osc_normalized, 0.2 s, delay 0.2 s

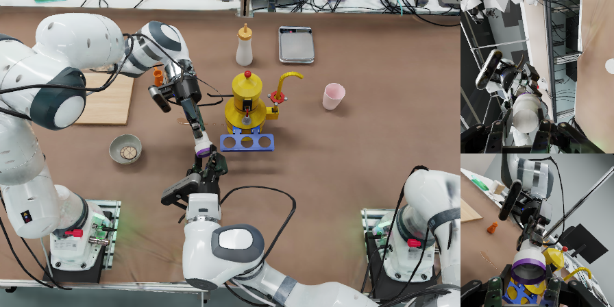R 129 98 309, 98 6 -21, 18 -73 66, 50. L 175 116 317, -94 -32 -13, 18 -13 -97, 37. Camera -285 17 1158, 44 2 -90, 3 -100 -1

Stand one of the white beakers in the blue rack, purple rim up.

[-0.002, 0.007, -0.001, 0.001, 0.000, 0.004, 0.76, 0.000, 0.000, 0.000, 0.000, 0.000, 0.000, -0.42]
